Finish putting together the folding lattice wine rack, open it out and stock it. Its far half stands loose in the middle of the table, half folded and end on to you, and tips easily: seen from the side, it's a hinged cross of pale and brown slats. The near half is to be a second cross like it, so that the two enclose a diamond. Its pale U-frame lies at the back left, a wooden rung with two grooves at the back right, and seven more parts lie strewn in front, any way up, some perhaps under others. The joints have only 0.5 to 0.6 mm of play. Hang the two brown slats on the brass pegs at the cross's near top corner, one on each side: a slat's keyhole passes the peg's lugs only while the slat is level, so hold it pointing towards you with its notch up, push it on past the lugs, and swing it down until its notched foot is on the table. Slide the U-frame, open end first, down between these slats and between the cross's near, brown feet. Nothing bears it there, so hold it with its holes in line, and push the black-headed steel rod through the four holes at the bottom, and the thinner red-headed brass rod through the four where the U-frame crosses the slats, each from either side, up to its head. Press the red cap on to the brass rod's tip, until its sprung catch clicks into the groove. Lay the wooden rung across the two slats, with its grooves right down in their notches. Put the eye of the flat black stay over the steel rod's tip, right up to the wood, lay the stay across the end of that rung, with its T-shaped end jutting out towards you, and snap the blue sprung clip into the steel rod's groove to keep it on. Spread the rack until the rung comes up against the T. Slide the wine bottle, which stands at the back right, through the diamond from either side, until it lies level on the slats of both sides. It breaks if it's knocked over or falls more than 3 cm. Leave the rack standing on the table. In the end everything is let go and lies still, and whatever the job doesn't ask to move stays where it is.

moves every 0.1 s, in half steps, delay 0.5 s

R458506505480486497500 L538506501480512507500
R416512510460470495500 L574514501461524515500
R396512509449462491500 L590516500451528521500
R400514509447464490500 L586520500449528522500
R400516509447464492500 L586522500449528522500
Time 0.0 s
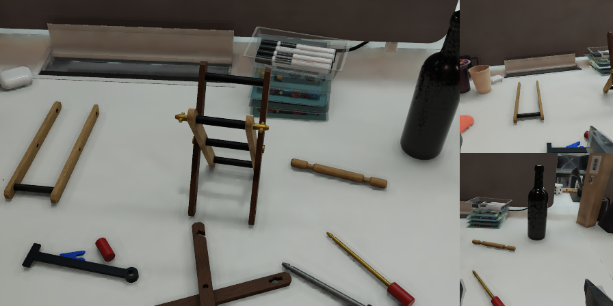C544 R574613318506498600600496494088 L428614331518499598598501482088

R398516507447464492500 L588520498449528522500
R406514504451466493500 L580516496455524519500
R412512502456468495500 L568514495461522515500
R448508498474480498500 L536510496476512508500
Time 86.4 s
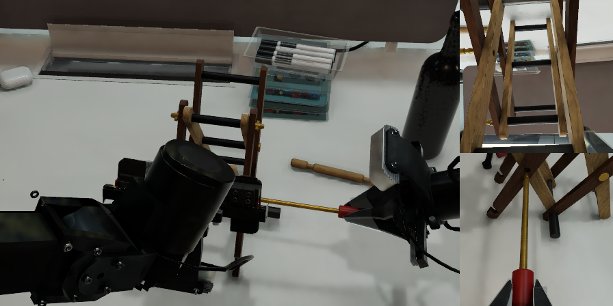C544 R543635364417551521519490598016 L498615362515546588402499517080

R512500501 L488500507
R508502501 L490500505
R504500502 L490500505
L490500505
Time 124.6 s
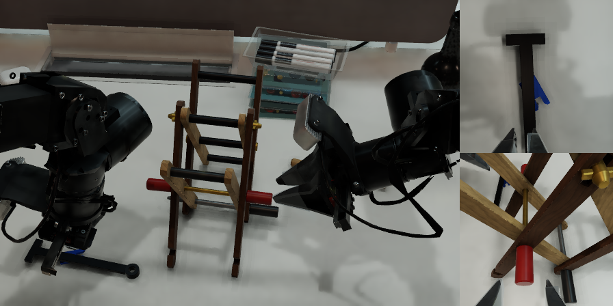C544 R521630368414549513518507598031 L457646359476596515520489597009

L504534500
L502524500
L502516500
L502510498
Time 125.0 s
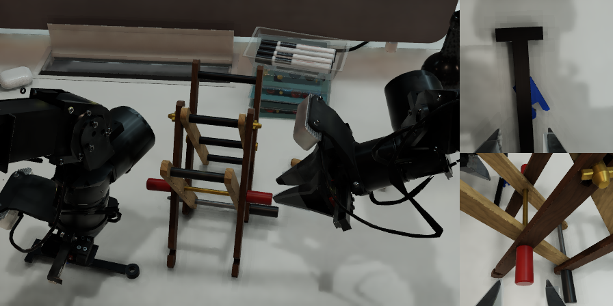C544 R521630368414549513518507598031 L458652360476596516521489597030

L502510498
L502510498498502500470
L502508498498502500470
L500508498498502500485
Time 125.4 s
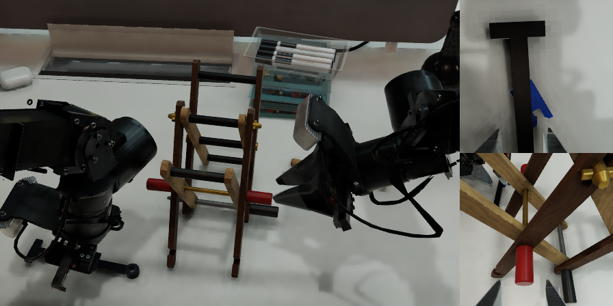C544 R521630368414549513518507598031 L458656360476596516521489597030

L500504498
L500504498
L500504498
L500486498
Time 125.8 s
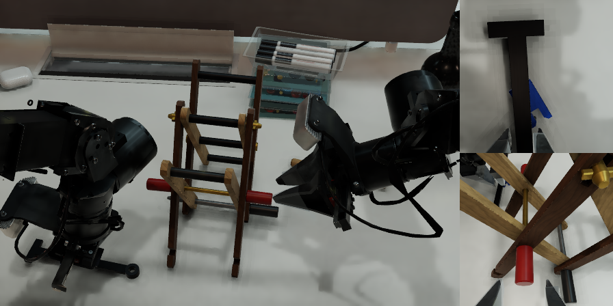C544 R521630368414549513518507598031 L458656360476596516521489597008

L500470498
L500444498
L498422500
L498442500
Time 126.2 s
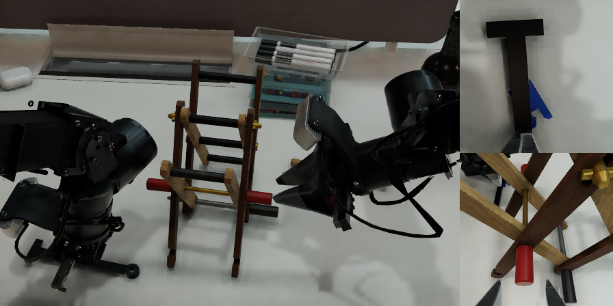C544 R521630368414549513518507598031 L458657360476596516522489597000

L496472496
L496490496
L498490500
L498490500
L498490500
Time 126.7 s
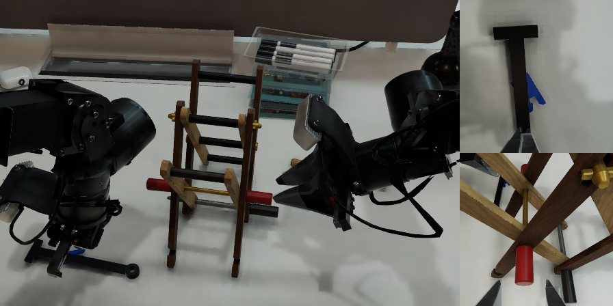C544 R521630368414549513518507598031 L459650360477596515522490597000

L498492502
L498492502
L498494502
hold
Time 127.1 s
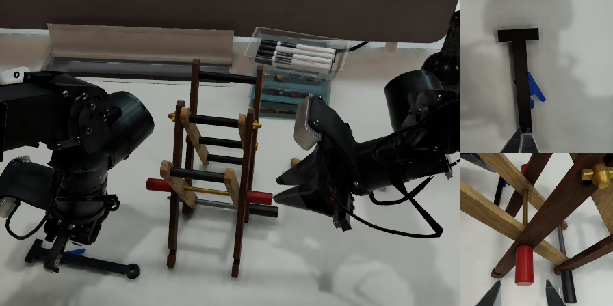C544 R521630368414549513518507598031 L458647360477596515522490597000

hold
hold
L518494497487500487530
L536488494472500474530
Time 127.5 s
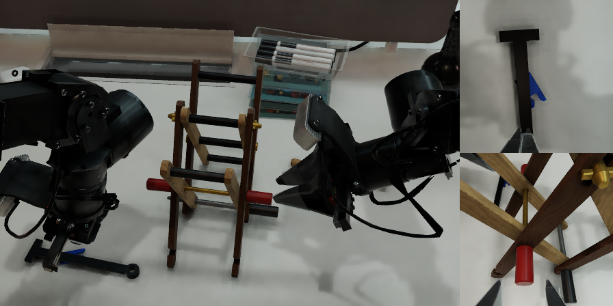C544 R521630368414549513518507598031 L458646360477596515522490597000

L529496490476502478521
L513508485485502491500
L505508490492502499500
L506508494494502498500
L506508496
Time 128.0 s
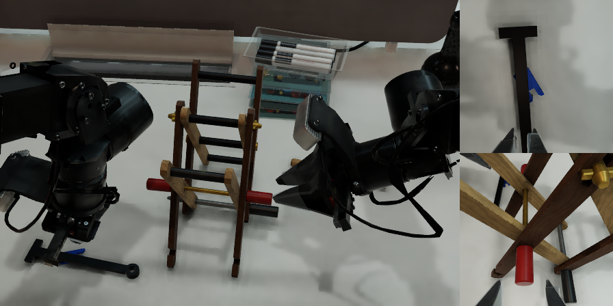C544 R521630368414549513518507598031 L459645360479597514521491597009

L506508496
L504506496
L502504498
hold
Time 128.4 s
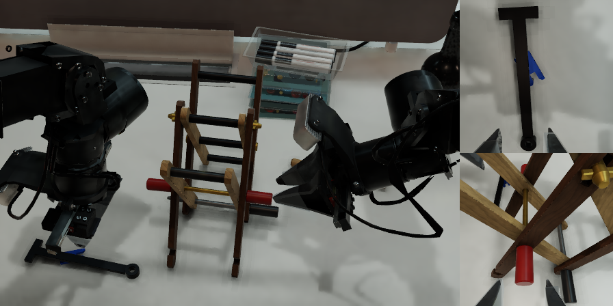C544 R521630368414549513518507598031 L462643360487599506520497598030

hold
hold
hold
hold
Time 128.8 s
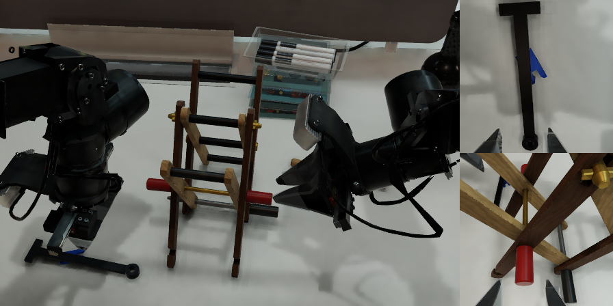C544 R521630368414549513518507598031 L462644359488599504521499598030

L500530500
L500558500
L502562502
L504550506
L505534508
L502528506
L502516504
L500506504
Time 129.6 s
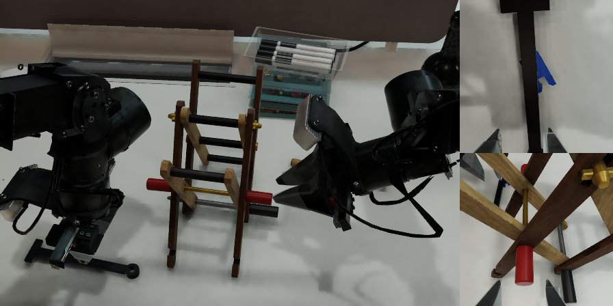C544 R521630368414549513518507598031 L462651358487599502521501598030

hold
hold
L500500502502500498470
L500500502502500498470
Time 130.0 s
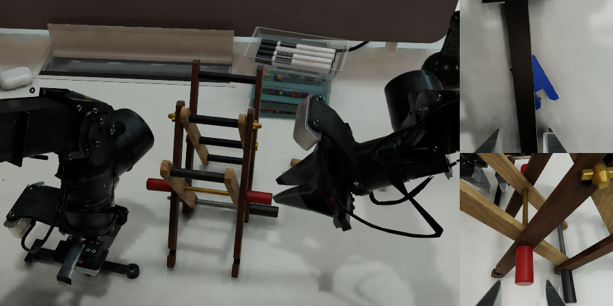C544 R521630368414549513518507598031 L462657358487599502521500598030

L500498502502500498484
L500498502500500498490
L502498502500500498490
L502498500500500500490
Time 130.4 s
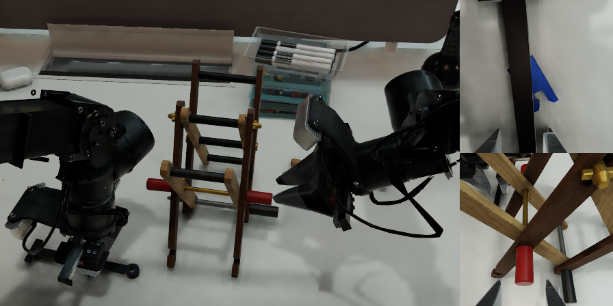C544 R521630368414549513518507598031 L462658358488599503521500598023

L502482500
L500464500
L498442498
L496428496
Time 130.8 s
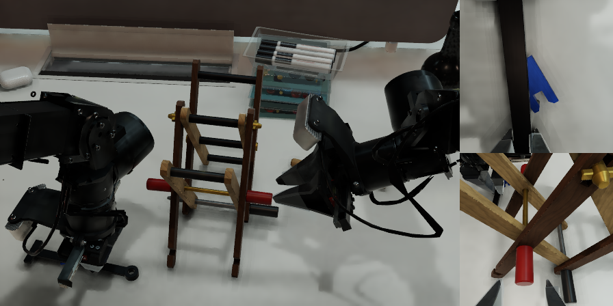C544 R521630368414549513518507598031 L462659358488599503521500598012

L496452494
L496482494
L496500494
hold
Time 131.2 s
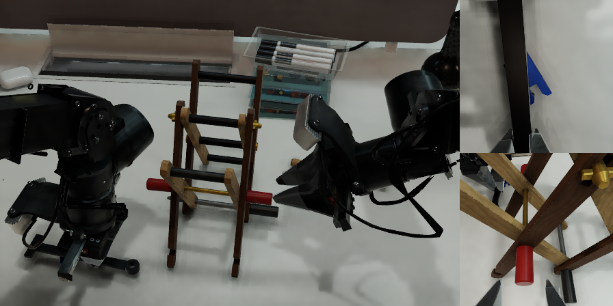C544 R521630368414549513518507598031 L463655359489599503521499598012

hold
L487516461500528500490
L475534424498554498490
L479540429500558498490
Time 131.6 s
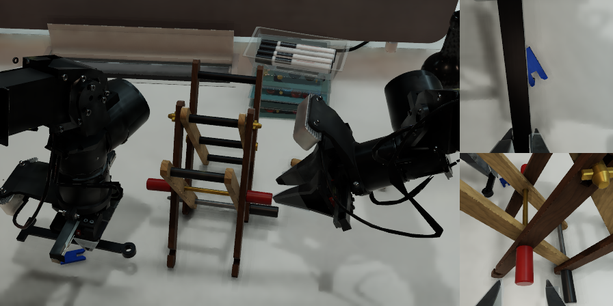C544 R521630368414549513518507598031 L463647359489599504521499598012

L491542455504550496490
L499538482506530496490
L504532500504512496490
L505516510504504498490
L503506508
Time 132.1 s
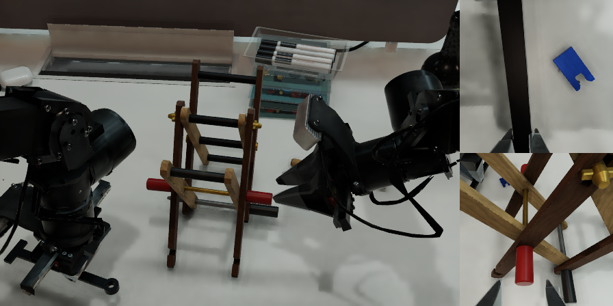C544 R521630368414549513518507598031 L458651348489599502539502592012

L500504502
L500504502
L500504502
hold
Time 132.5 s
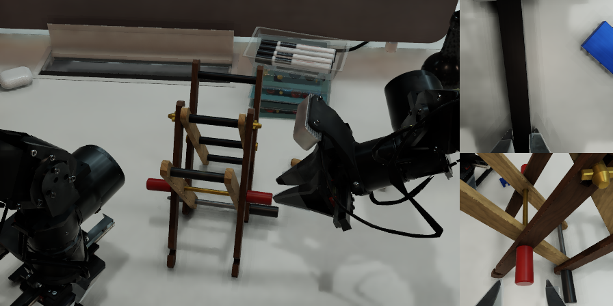C544 R521630368414549513518507598031 L458658343492600505554500584012

hold
hold
hold
R532512524506504498500 L498500502502500500516
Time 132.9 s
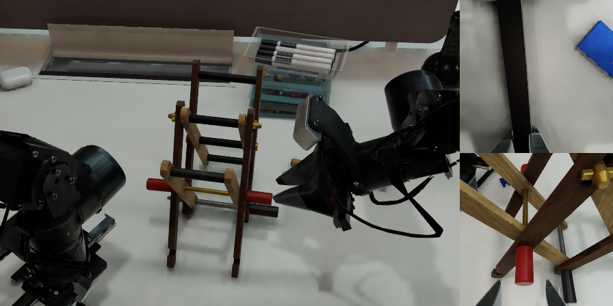C544 R521630368414549513518507598031 L458658343492600505555500584012

R566522550512508493500 L498500500502500500516
R587532564513510489500 L494476500500490498512
R590540562513508487500 L488452497498480496500
R586540560513508485500 L474452508501446486500
R584540560513508485500 L465466514502418478500
R586540560513508485500 L457478517502402476500
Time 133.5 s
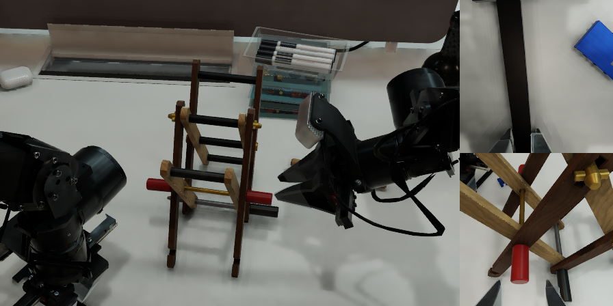C544 R522630369414549513518505598031 L458659343492600506555499584014

R586542560513508487500 L459480515502398474500
R586542560511510487500 L461480519504398472500
R586540560511510487500 L463478521504398472500
R552528534505506490500 L463478523506398472500
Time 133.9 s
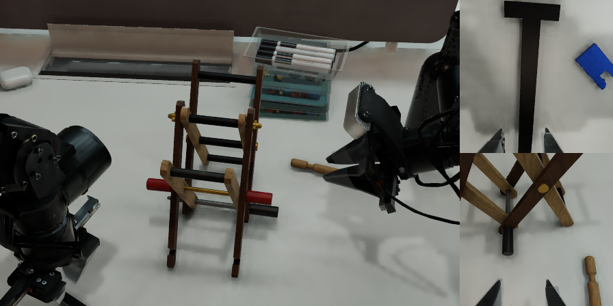C544 R539634382418551524525494597031 L456653345495600506544497590026

R521520511500502494500 L463478523506398472500
R500512500 L471482520504414476500
R498510500 L479484517504430478500
R500512500 L493490509503460486500
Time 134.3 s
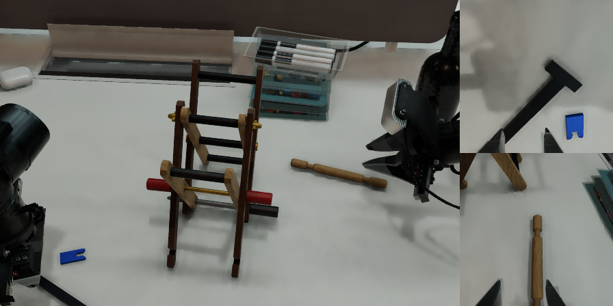C544 R558640396423554535530482594031 L445648350506599509474493596026

R502512500 L502492504501482492500
R502510500 L506496502500494494500
R502506500 L506496502
L506496502
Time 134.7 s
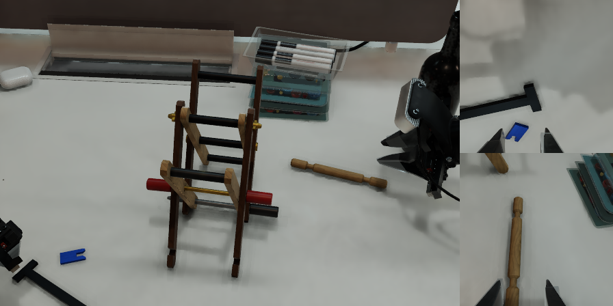C544 R562642399425555538531479593031 L436645355511598517424497565026

L506498502
L504498500
hold
hold
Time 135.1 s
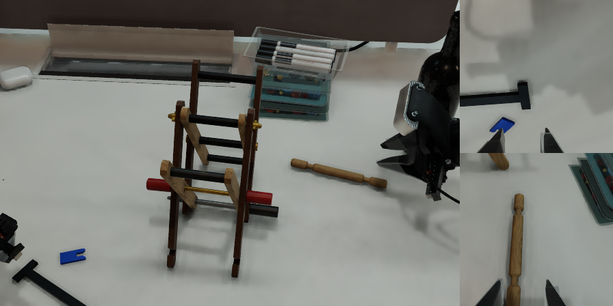C544 R563643399426556537531480593031 L435644356512597519417499555026

hold
hold
R500528498 L502528500
R500558498 L502556500
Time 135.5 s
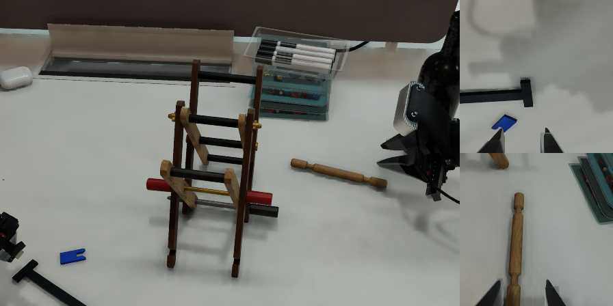C544 R563643399426556537531480593031 L436644356513597519416500555026

R500562500 L502564502
R500548504 L502552504
R500532504 L500536506
R500528504 L500532504
R500518502 L500520502
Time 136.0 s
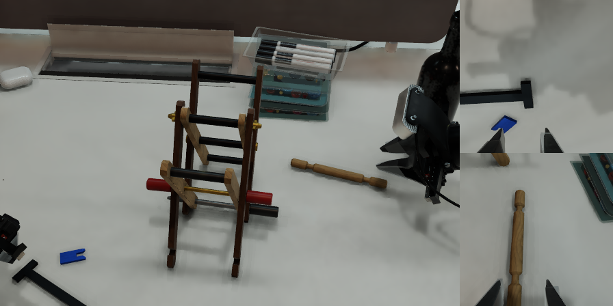C544 R563646398426556537531480593031 L436646355513597519416501555026

R500508500 L500510502
R500504500 L500504500
R500504500 L500504500
R500504500500500498469 L500504500500498500474
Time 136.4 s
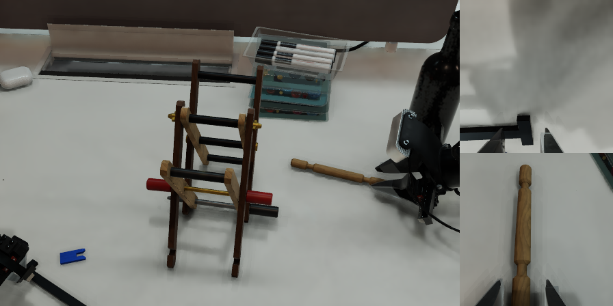C544 R563655398426556537531480593031 L436655355513597519416501555026

R500504500500500498468 L500504500500498500474
R500502498500500500483 L500504498500498500488
R500502500502500500488 L500504498500500500492
R500502500500500500488 L500504498500500500492
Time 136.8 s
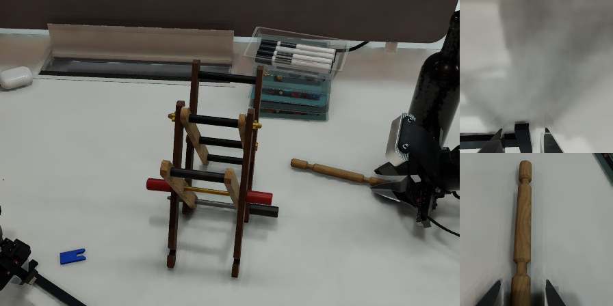C544 R563657398426556537531480593031 L436657356513597519416501555026

R500502500500500498488 L500504498500500500492
R500484498 L500486498
R500468498 L500468498
R500444498 L500444496
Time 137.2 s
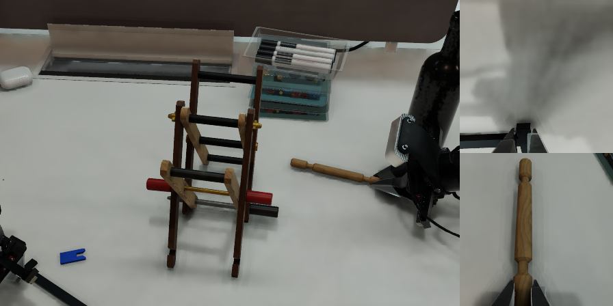C544 R563657398426556537531479593013 L436657356514597520416501554009

R500418500 L500426500
R500432502 L500450498
R498462500 L500480494
R498486498 L500496494
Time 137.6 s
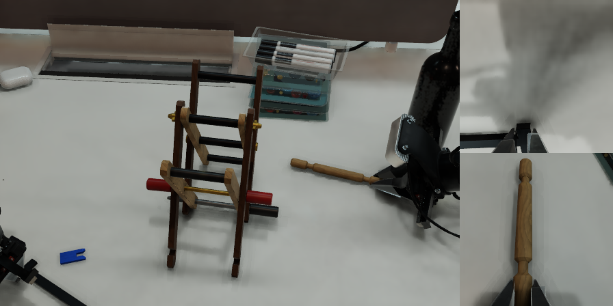C544 R563657398426556537531479593013 L436656356514597520416501554009

R498488498
R500486500
R500486500
R498486500
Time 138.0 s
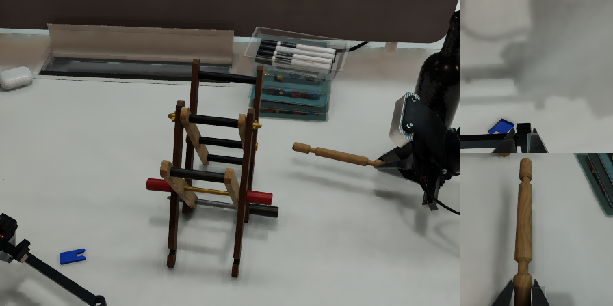C544 R563648398427558537531479593013 L436646356514597520416501554009

R498488502
R498490500
R500494500
hold
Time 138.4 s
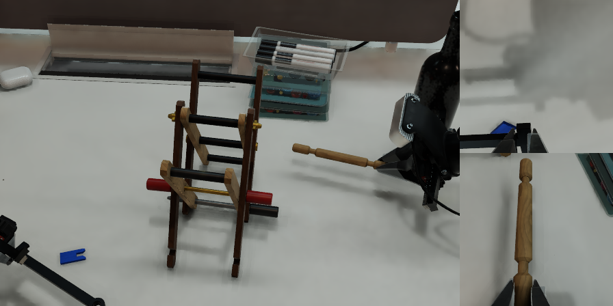C544 R563648398427558537531480593013 L436647356514597519416501554009

hold
hold
hold
R493500454500492498490 L506500500500528500492
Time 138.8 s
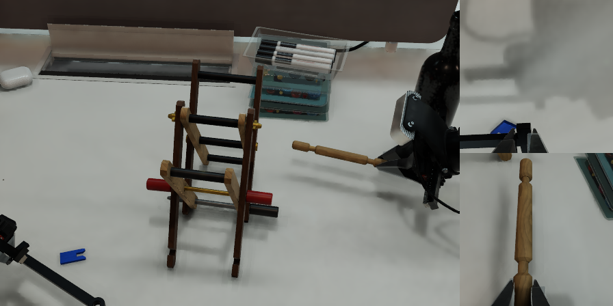C544 R562647398426557537531479593013 L436646355514597520416501554009

R484500407500482494490 L512498499500554502492
R478496385508476495490 L518500499500572500492
R476496383512474499490 L518504495498578500492
R472500386522474506490 L518504493498580500492
R468502386529472512490 L516502493498580500492
R447500399539472519490 L516502493498578500492
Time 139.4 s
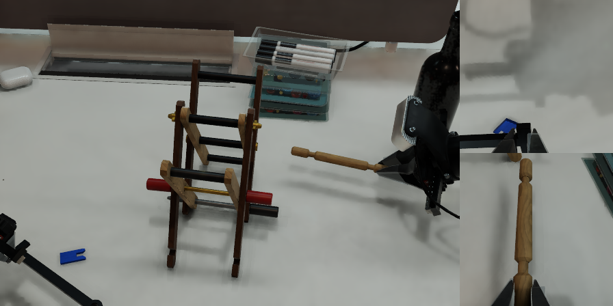C544 R561646392425557534528480594013 L437645356515597519421500561009

R430500411546474525490 L516504493498578500492
R406508440531478516490 L515504491500578506492
R391514463512484505490 L515504491501578510492
R382518478489496493490 L514502493505576518492
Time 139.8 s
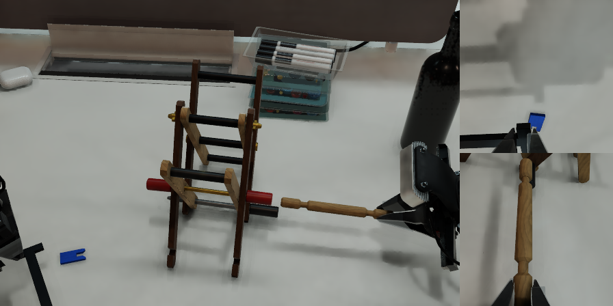C544 R557645372421555527515475596013 L440645356521597512452500588009

R387524484473510484490 L508504493508574524492
R393524487464526478490 L506504496512572525492
R397518489462538479490 L506504498516572525492
R433512515471536486490 L504504500518572523492
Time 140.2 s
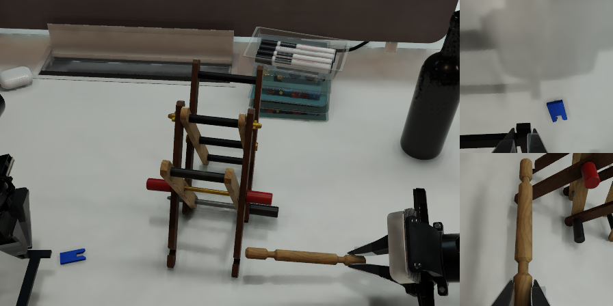C544 R541645352410538523503454589013 L444644355523597500503499600009

R469510540481530491490 L504502504521572519492
R502512554489520493490 L507500508525572516492
R510516553496510494490 L509498509527572514492
R508516530496504496490 L511498509529572512492
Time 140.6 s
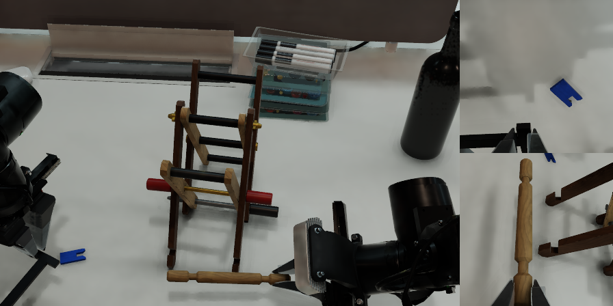C544 R518648347415549519502466594013 L447644353510599499547496588009

R507516510496504496490 L511498511529572510492
R502514502 L511498513530572506492
R502512502 L513496513530572504492
R502512502 L517496513530572498492
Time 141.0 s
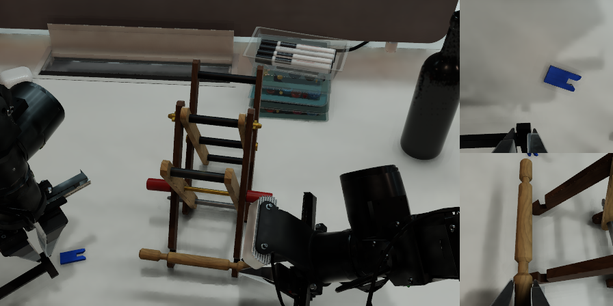C544 R511647353420554526514475596013 L449645352502600509581493558009

R502512502 L519496513530572494492
R502512502 L519496513530572492492
R502506502 L521492513531574490492
R500502502 L523492510529574484492
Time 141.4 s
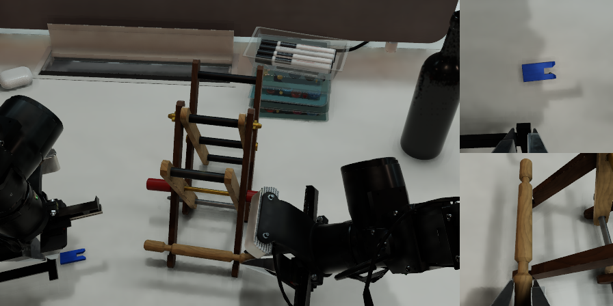C544 R512648355420555526515476596013 L451645351506597524598490516009

L525492508527574482492
L524492506525576480492
L526496504523576478492
L524496500518576475492
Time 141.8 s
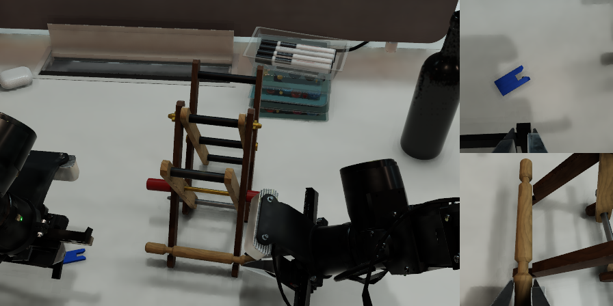C544 R512649355421556526515476596013 L453645352523592533595486472009

L526492498516576473492
L526492492510576471493
L525494488508574469500
L523496484502574470500
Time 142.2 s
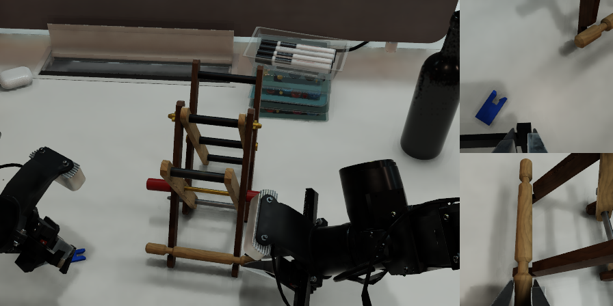C544 R512649355421556526515477596013 L455644353545584530575483436009

L521494483498574468500
L500500500500500500500
L500500500500500500500
L501494520504504498500
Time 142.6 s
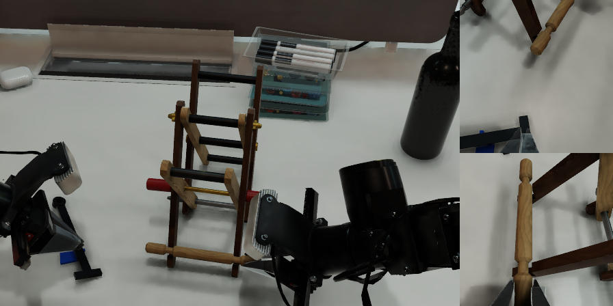C544 R512649355421556526516477596013 L458644354567573511537480409000

L506502504499510492500
L503504488496504496500
L504498496
hold
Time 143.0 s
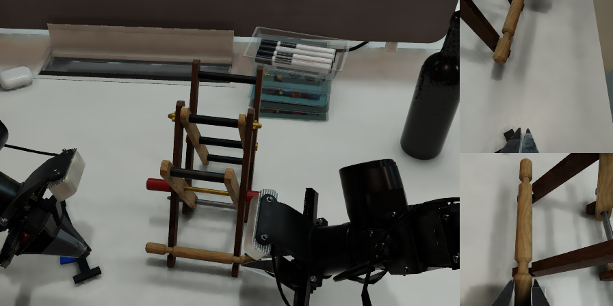C544 R512649356421556526516477596013 L460644354574566488505477403000

hold
R500506502496500500490
R498512504494500502490
R498510500494500502490
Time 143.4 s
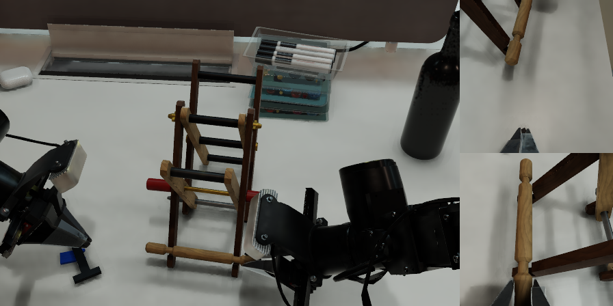C544 R512649356421556526516477596013 L460644356574566487502478403000

R500508500492500503490
R500508504492500503490
R502508502492500503490
R502510502490500503490
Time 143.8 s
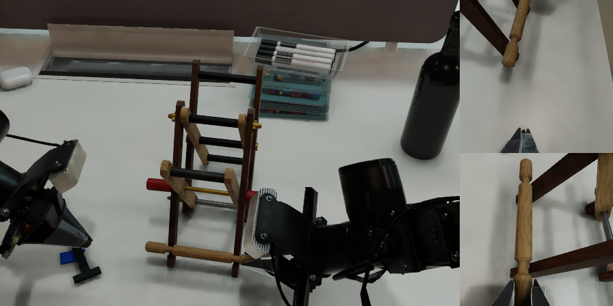C544 R512650356421556526516477596013 L460644356575565487502478402000

R502510502488498503490
R502508502490498503490
R502502498494498502490
hold
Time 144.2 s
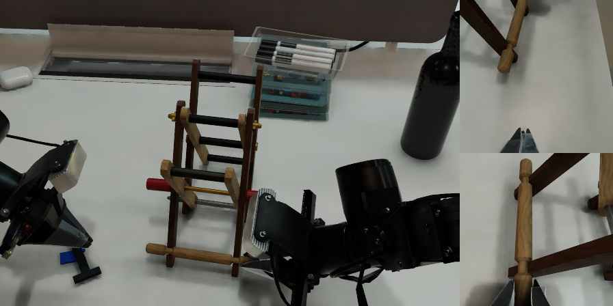C544 R512652357421557525516481597013 L460644355575565486501478402000

hold
hold
hold
hold
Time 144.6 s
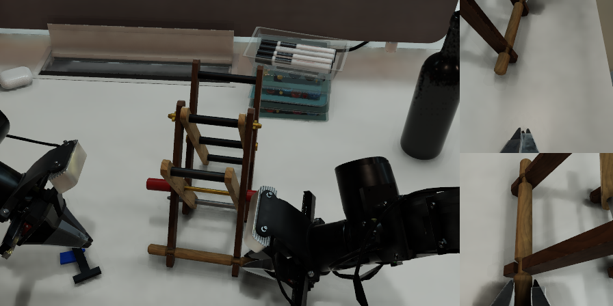C544 R512654358421557521516486598013 L460644355575565486501478402000

hold
hold
R500500498500500500514 L494504502477482518514
R498500498500500500513 L490506503454464533508
R512490495500500500510 L483508511447450548508
